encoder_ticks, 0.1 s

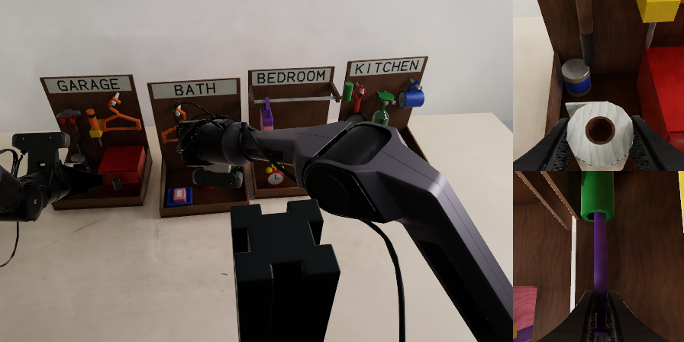R joints 39 139 -110 -68 51 -84, 518 6 127, 85 -17 -49, 20 98 0, 8. L joints 1 116 -46 6 -35 -3, 477 320 68, 86 0 -50, 0 -100 0, 42. Camera -132 -8 579, 76 -5 -65, -7 -100 0
2491,3625,795,1272,2624,1096,8,2064,3366,1522,2121,1648,2011,42

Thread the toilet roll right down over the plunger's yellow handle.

2491,3625,795,1272,2624,1096,0,2063,3364,1523,2112,1646,2015,30
